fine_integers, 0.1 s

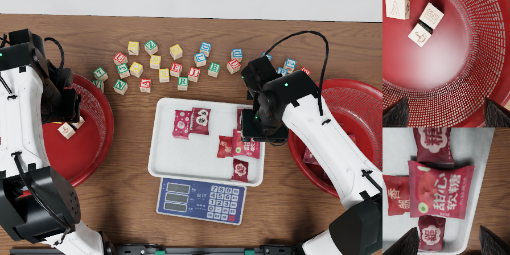R 284 -120 167, 0 1 -100, -4 -100 -1, 51. L 320 343 185, 0 0 -100, 0 -100 0, 62. Camera 27 70 913, 35 -4 -94, -1 -100 4
28374,-11966,16666,-31336,568,-1,5072,32028,34323,18520,31372,48,-78,6233

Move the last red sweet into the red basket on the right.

29095,-6883,15851,-31382,1792,226,5152,32046,34318,18516,31370,46,-68,6214
